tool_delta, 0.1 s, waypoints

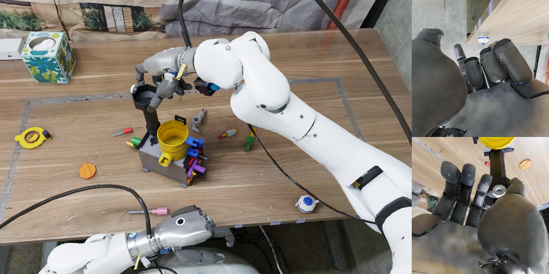R -125 597 495, -65 73 -23, -32 1 95, 55, tips -68 131 239, -67 203 238, -92 134 186, -105 129 163, -107 127 139. L 45 811 215, 63 77 -4, 55 -41 73, 22, tips -70 145 218, -69 178 219, -36 153 135, -15 153 131, 1 157 123. Camera 876, 0 84 55, 100 0 0

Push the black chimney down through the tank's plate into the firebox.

R493497510500501500456i500500500r500500500 L500501500500500500501t500501500i501498500m500500500l500500500
